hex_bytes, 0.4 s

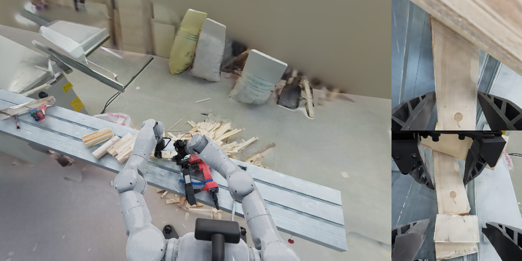R -100 1040 636, -63 75 23, 28 -6 96, 71. L -180 1059 646, 7 100 0, 9 -1 100, 49. Camera 1090, 2 78 62, 100 -3 0

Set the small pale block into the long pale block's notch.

8B885454E8008008001927FA8037B78058057F735D
